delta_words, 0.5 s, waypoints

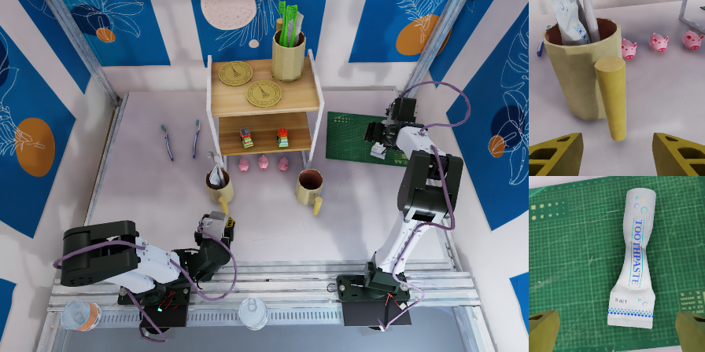R 394 864 645, 9 82 56, 96 7 -26, 76. L -141 884 356, 16 29 94, 98 3 -18, 44. Camera 960, -1 87 50, 100 1 0

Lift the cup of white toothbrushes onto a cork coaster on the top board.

R right 11 down 22 near 12 tipnear 9 cw 1 tipright 1 open 1 L right 2 down 10 away 6 tipnear 1 ccw 3 tipright 1 open 1
